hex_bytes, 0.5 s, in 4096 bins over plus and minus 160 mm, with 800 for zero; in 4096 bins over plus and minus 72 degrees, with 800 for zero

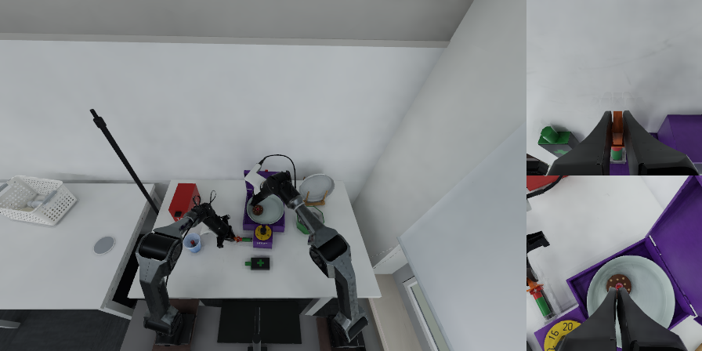R -18 719 526, -36 86 37, 54 -14 83, 0. L -124 898 418, 45 89 -6, 5 4 100, 9. Camera 934, 1 75 66, 100 -2 0

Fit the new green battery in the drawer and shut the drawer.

958D014D06D4942A12FFF800800800800800800F81
